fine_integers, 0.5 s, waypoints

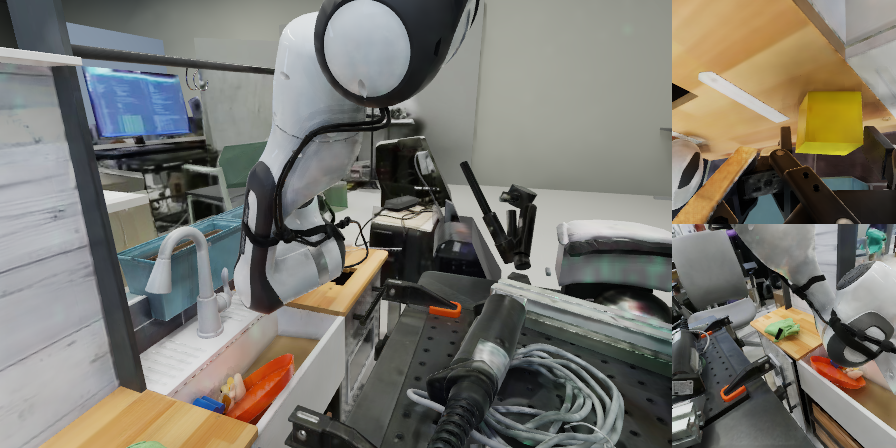R 703 -322 147, 51 -49 -71, 59 80 -12, 56. Camera 213 352 518, 41 -87 -29, -90 -43 0
70344,-32203,14749,6987,23079,-4493,5637

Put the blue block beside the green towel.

70710,-31986,15433,6964,23011,-4458,5569
